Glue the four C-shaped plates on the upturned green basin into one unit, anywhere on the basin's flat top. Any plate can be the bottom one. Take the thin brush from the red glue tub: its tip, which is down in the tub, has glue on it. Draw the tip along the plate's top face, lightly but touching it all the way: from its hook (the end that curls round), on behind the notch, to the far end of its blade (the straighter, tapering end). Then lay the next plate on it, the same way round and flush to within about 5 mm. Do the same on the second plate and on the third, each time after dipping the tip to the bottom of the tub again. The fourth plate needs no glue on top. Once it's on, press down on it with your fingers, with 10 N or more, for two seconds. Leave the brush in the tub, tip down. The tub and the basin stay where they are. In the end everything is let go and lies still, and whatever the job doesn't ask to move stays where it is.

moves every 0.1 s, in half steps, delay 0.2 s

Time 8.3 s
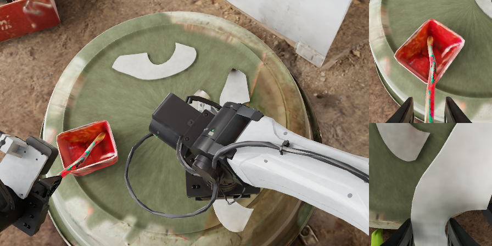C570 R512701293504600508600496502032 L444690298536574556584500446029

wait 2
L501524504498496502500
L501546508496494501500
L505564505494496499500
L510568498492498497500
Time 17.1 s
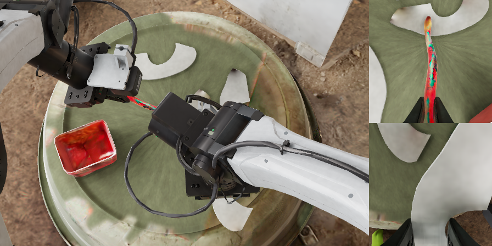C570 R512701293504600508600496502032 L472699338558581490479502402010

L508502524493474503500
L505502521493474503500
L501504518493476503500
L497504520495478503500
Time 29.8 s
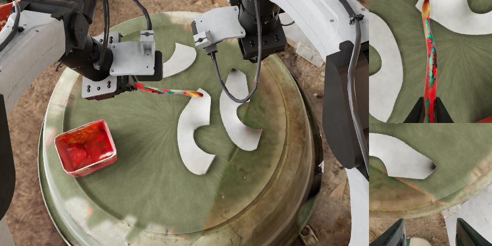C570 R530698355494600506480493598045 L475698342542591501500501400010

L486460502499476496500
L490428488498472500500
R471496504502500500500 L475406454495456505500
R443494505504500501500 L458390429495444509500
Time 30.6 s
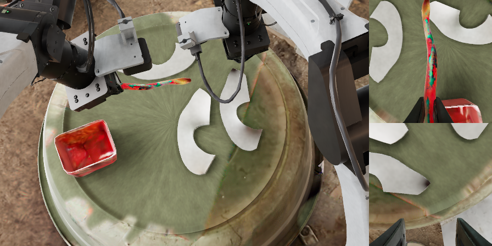C570 R518700356493600506478492597045 L468680327539591512535498406010

R364524505506508503500 L393494366487412516500
R383526508506510503500 L399494369489412517500
R430532505502510500500 L407498384489416519500
R467538503502508498500 L413502397489420519500
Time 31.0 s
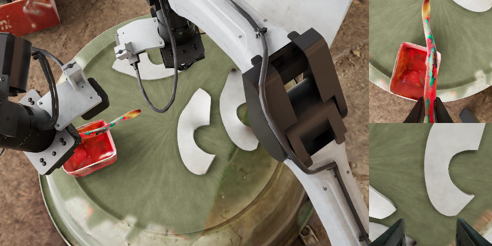C570 R494707355493600506477493597045 L453677304526595518569495428010

R490526502502506498500 L441516448484442522500
R493514505 L467528493478460525500
R496510501 L489548519470478524500
R496512497 L503552531470490522500
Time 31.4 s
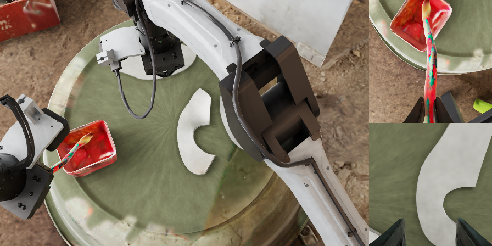C570 R491712356493600506479493597045 L445677294514598518587497451010

R498510498 L501556520479496517500
R498506498 L497556506486496514500
R498504498 L491542505495496509500
R498504498 L489536504501496508500
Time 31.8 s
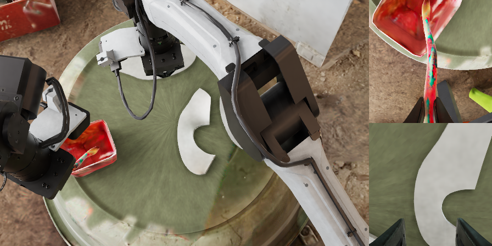C570 R490713356493600506479493598045 L448687298508600501587493452010

L488522500501496508500
L485516490499496508500
L484514485497496508500
L484512485497494508500
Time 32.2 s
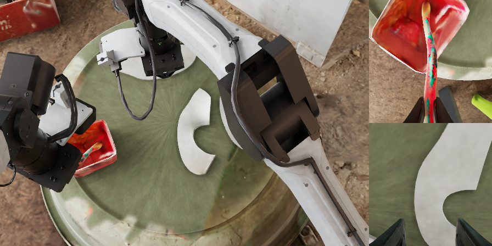C570 R491714356493600506480493598045 L449689301508600502587494452010

L486512486499496508500
L484512485499496508500
L487508490499496508500
L490500498501496506500
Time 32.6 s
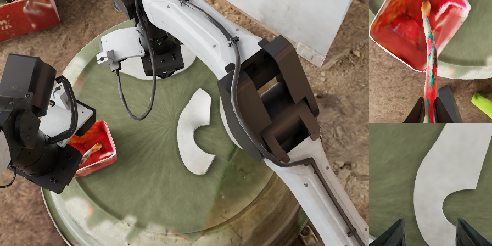C570 R491714356494600506481493598045 L448691299507600500588494452010

L494498501503496505500
hold
hold
hold
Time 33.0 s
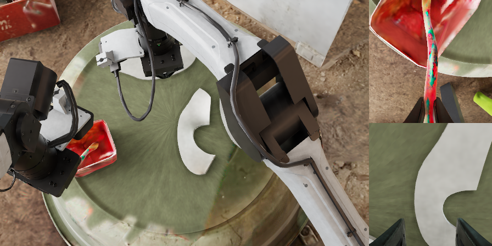C570 R490714355494600506480493598045 L447691299504600500589497454010

hold
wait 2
R498510500
R496522499
R498524498
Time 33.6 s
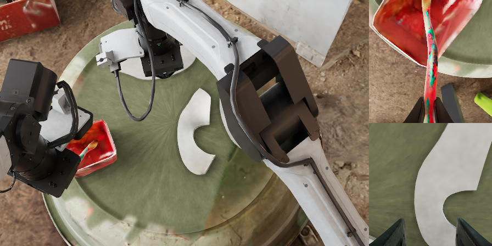C570 R490714356494600507480492598045 L447691299503600501589498454010

R501522496
R502518498498500500500
R502518498
R502512498
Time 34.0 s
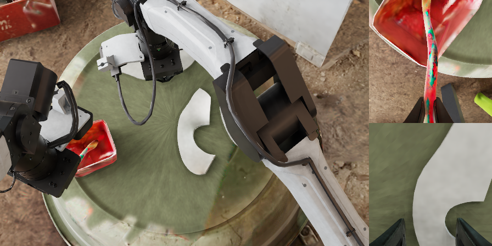C570 R490718355494600506480493598045 L447691299503600501589498454010

R504506499
R504504499
R504504499
R504504499
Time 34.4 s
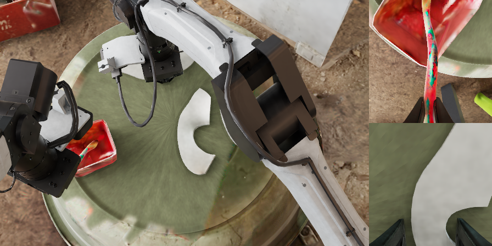C570 R490719355494600506480492598045 L447691299503600501589498454010

R504504499
R504504499
R504504499
R504504499
R504504499
R504504499
R504504499
R504504499498500500460
R504504499498500500460
R505504497496500499469
R505504497496500499469
R502504498498500500469
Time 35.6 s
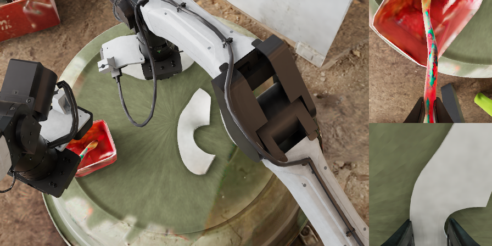C570 R490719356494600507480492598031 L447691299503600501589498454010

R495448503503508505490
R489394508509516509490
R495390493510540512490
R494396489514562514490
R503410468512580514490
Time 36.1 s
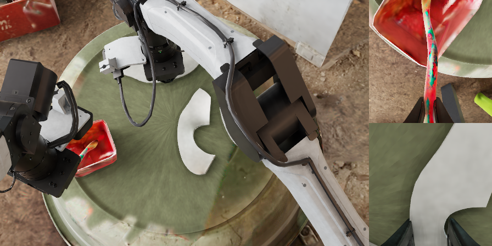C570 R492716353496600504486495599031 L447691299503600501589498454010

R500422462512588514490
R500432458510592514490
R501438456508596513490
R502440458510598514490
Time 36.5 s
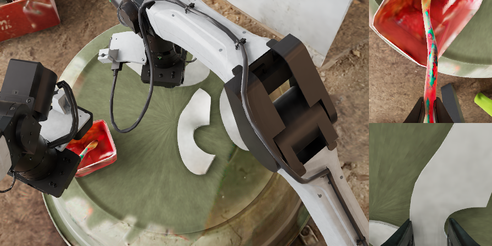C570 R495711344498600507525494597031 L447691299503600501589498454010

R502440458510598514490
R502440460510598514490
R502440460510598514490
R500442460510598516490
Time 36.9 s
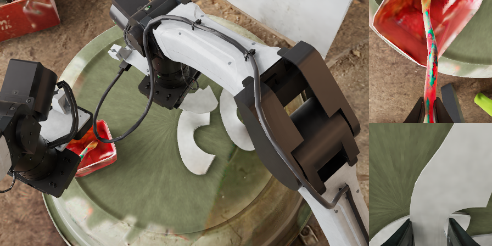C570 R497710334502600507565493575031 L447691299503600501589498454010

R500446460510598516490
R500450460510596516490
R500456460510596514490
R498484471507574509490
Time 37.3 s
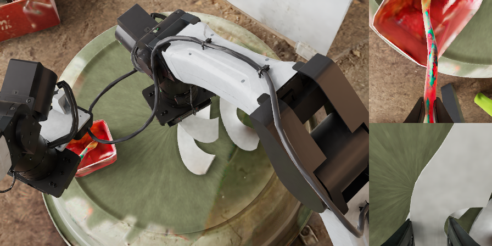C570 R499709324505600507592493538031 L447691299503600501589498454010

R497510483503554507490
R493510495503534507490
R492502499503524505490
R490496500505516505490
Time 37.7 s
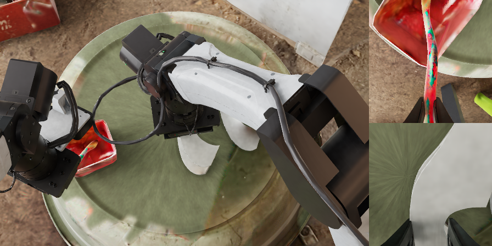C570 R500713319507600506599493508031 L447691299503600501589498454010

R490496500503510505490
R490492500503506505490
R489488504503504505490
R489488504503502505490
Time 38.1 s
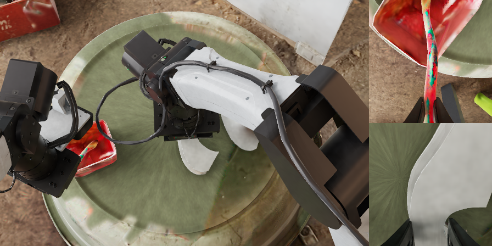C570 R500714319507600505600493503031 L447691299503600501589498454010

R489488504503502505490
R487488504503502505490
R489488504503502505490
R489488504503500505490
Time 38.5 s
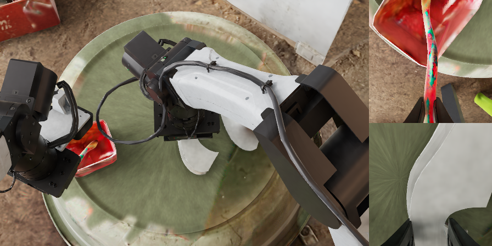C570 R500714319507600505600493502031 L447691299503600501589498454010

R491488505
R493488505
R495488505
R495488505
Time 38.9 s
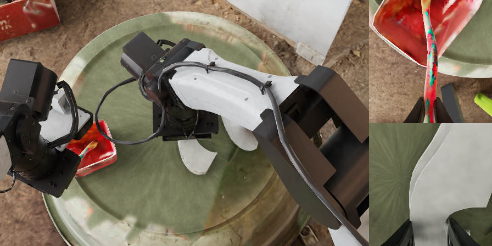C570 R499714319506600506600493501031 L447691299503600501589498454010

R495488505
R495488505
R495488505
R495490505
R495492505
R497496504
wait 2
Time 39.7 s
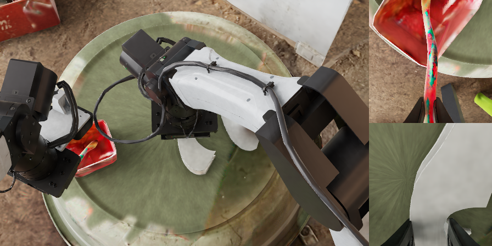C570 R499713319505600507600495501031 L447691299503600501589498454010

hold
R502510500
R502520502500496500490
R506526499
R513532494
R518534489495498495490
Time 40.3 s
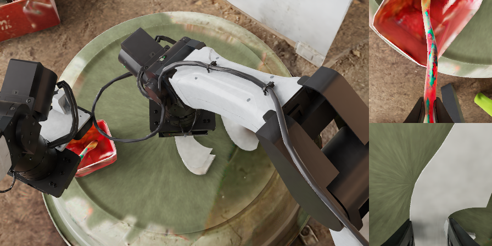C570 R497713321502600510600497502031 L447691299503600501589498454010

R521536485493498493490
R519536481491498493490
R517534480491498493490
R519534481491498491490
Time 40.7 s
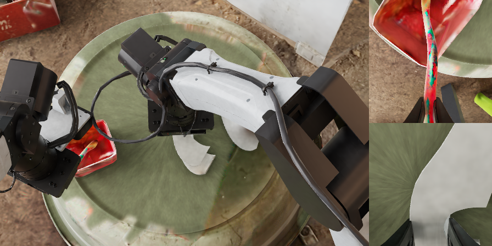C570 R496713322501599511600499502031 L447691299503600501589498454010

R521534481491498491490
R521534483491498491490
R521534481491498491490
R521534481491498491490
R519530485493500493490
R512522490495500493490
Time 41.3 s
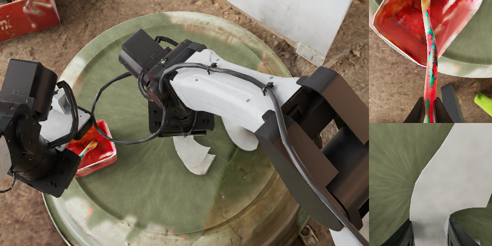C570 R497715321502600510600498503031 L447691299503600501589498454010

R507514495
R502506498
hold
hold
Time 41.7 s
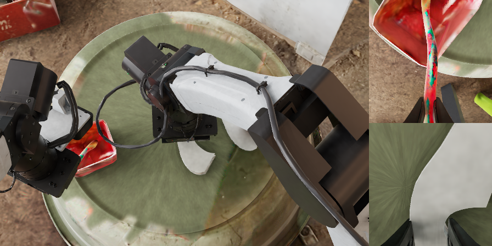C570 R498717319504600507600495503031 L447691299503600501589498454010

hold
R500500500500500500515 L496476489507508495500
R498500502500500500515 L491454478512514488500
R498500500500500500513 L488422476525520484500
R498500502 L485406477531524483500
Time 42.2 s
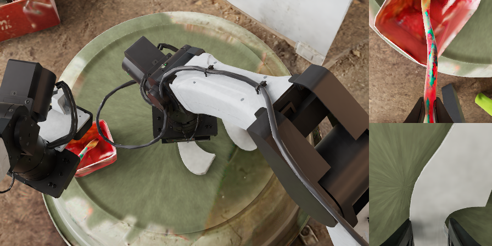C570 R498717319504600507600495503045 L446688298505600505588498452010

R498454514505500507500 L494414489529540484500
R496408524510500512500 L504428501526554486500
R542402531511494510500 L527468522516570488500
R583402539511488510500 L545494537508582489500
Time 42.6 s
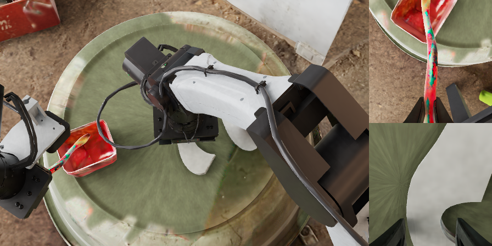C570 R500716318507600505600493504045 L443674293513597518580500440010

R629418542509482505500 L559506550504588490500
R651436533504476499500 L566506559505590491500
R635450529504472499500 L573504562508588489500
R615458530508470499500 L579502565510588487500
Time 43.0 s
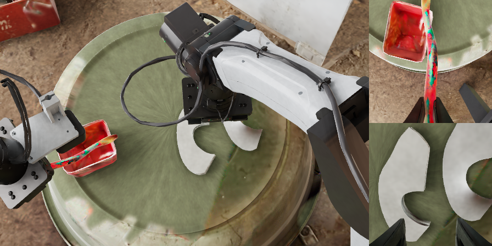C570 R518703325504600508600496506045 L450675300523597511550498413010

R572496517504474499500 L587506566508588487500
R540528506498480498500 L593508567508588487500
R516532498498486498500 L598514570508588487500
R507528497498490500500 L602520570510588487500
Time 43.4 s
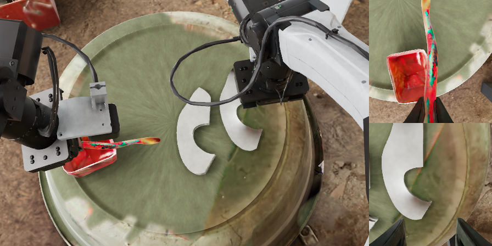C570 R532702329503600509599495516045 L462677311529596501507498400010

R507520495 L595550569508584489500
R507514497 L583576567504582490500
R507510497 L554578545499558494500
R509508497 L532566527497538493500
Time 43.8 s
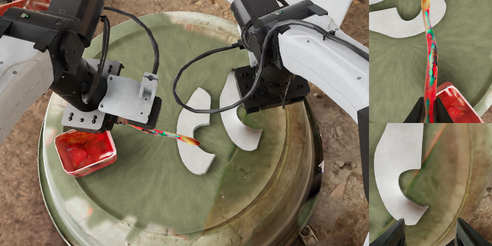C570 R533705329503600509598495520045 L477684323530595490465501406010

R508506499 L518540513499522494500
R506506499 L516528513499512494500
R506506499 L515522508497508495500
R506504499 L513520506495506495500
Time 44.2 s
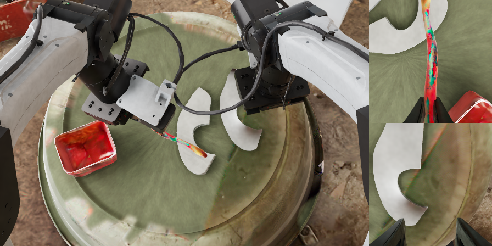C570 R533705329503600509598495521045 L480693326528595485451500413010

R506502499 L513516506495504495500
L511512506497502495500
L512508504497502493500
L512508504497502493500
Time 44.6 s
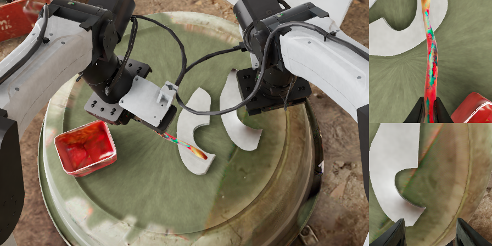C570 R534706328504600508598495520045 L480694326527595483450499414010

L512508504497502493500
L512508504497502495500
L510506504
L506504503
L504500501
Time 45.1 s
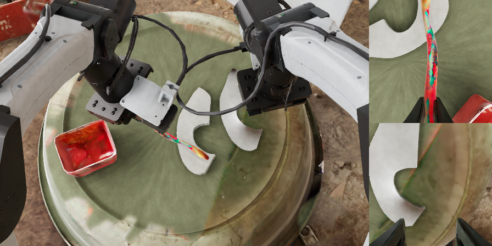C570 R534706328504600508598495520045 L481695326528594482449499414010

hold
hold
hold
hold
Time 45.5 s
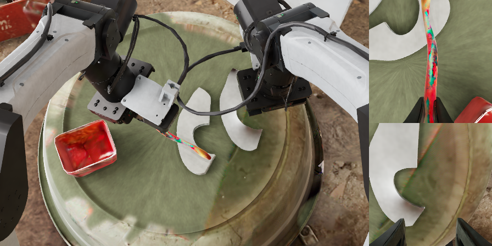C570 R534706328504600508598495520045 L481695327529594481449499414010

L502506502505502507500
L503510507508502513500
L499510506509502518500
L491508505507500517500
L479506503504498515500
L471506502500500512500
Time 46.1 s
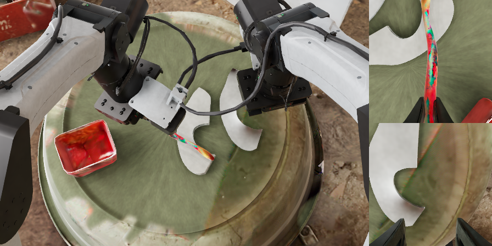C570 R534706328504600508598495520045 L484696327525596485445501416010

L467504501500502510500
L465504503501506508500
L457504501501506508500
L449502502501504508500
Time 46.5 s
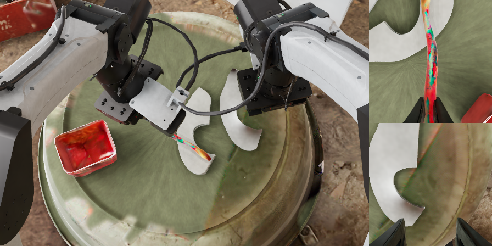C570 R534706328504600508598495520045 L483696327523596485443501418010

L446504510499496508500
L448504512499488508500
L449502514499482508500
L453502517499478506500
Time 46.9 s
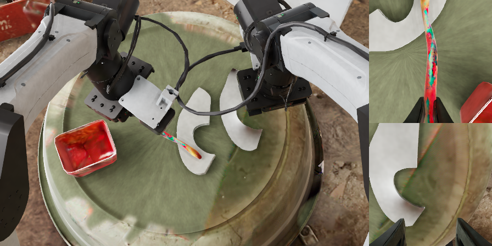C570 R534706328504600508598495520045 L478696329522597486443501418010

L457502518499472506500
L458502520499466504500
L464502521499464504500
L469502519497462504500
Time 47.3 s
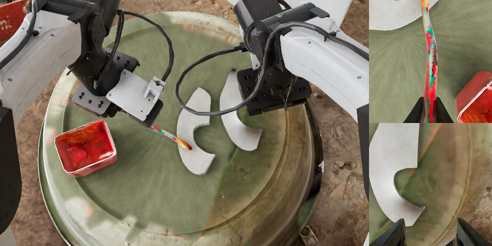C570 R534706328504600508598495520045 L473697332523597488451501413010

L479502515497462506500
L490502515497462506500
L496502514497462506500
L500502514499460506500
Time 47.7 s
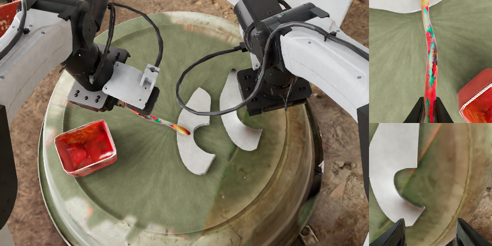C570 R534706328504600508598495520045 L471697334524597492465501406010

L502502516499460504500
L506502513497460506500
L507502509495458505500
L506502511497458504500
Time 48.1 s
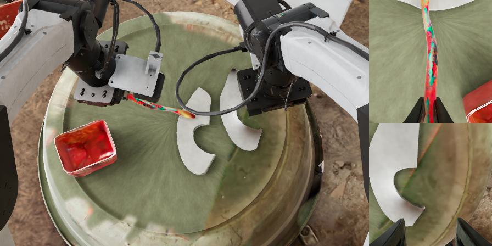C570 R534706328504600508598495520045 L472697337525597496481501402010

L504502513497458504500
L500502510497458506500
L499502508497460506500
L497502508497464506500
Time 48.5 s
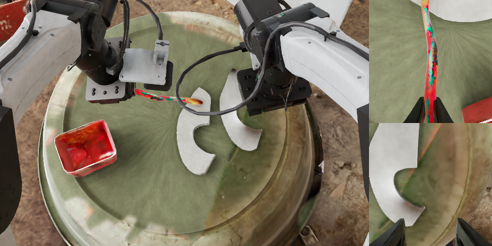C570 R534706328504600508598495520045 L475696339526597500498501400010

L486500512498472500500
L479496517499480492500
L483462505503478494500
L485428492502470498500
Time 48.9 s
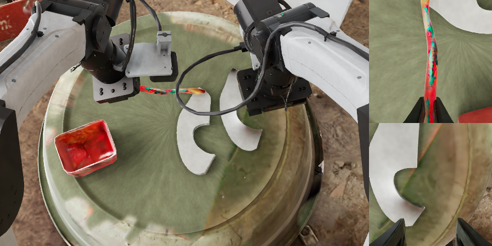C570 R534706328504600508598495520045 L476696340526596503510500400010

R470494508502500500500 L473406455497456506500
R439490513506500501500 L456390430499444508500
R408500516506502503500 L427408408500432512500
R393518514 L403446382494424513500
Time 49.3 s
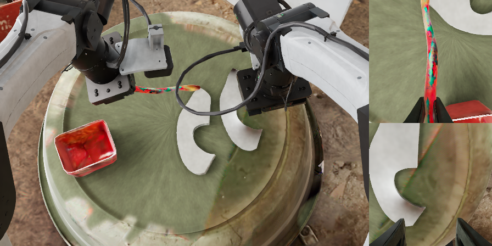C570 R531705329503599510598495521045 L473686335526597504525497403010

R433548500494506497500 L389478369487420516500
R473564490491506495500 L385490369487418516500
R495554491491506495500 L390492372489420519500
R502548488491504495500 L396492373491422519500
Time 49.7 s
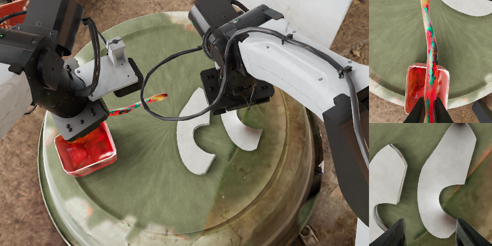C570 R518708330501599512598497522045 L460678314519598507556495417010

R502540490493504495500 L406496388491428517500
R502534490493502495500 L416502400491434517500
R502530490493502495500 L444532441487452516500
R502530490493502495500 L470562473485470518500
